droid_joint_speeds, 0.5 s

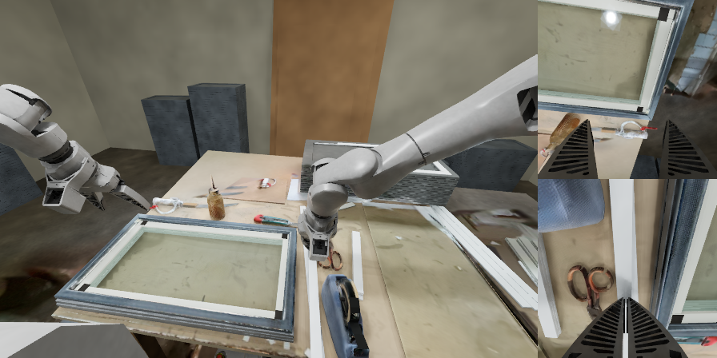R joints 22 -34 -133 -120 -23 -13 56, 252 -99 35, 37 -5 -93, 13 99 0, 3. L joints 55 82 12 -96 55 -79 -43, 272 460 181, 43 -1 -90, 1 100 0, 119. Base. Camera -234 28 573, 86 1 -51, 1 -100 -1

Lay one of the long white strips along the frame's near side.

[0.00, 0.01, -0.01, -0.01, -0.01, -0.01, 0.02, 0.70, 0.00, 0.00, 0.00, 0.00, 0.00, 0.00, 0.00, 0.01, 0.000, 0.000, 0.000]
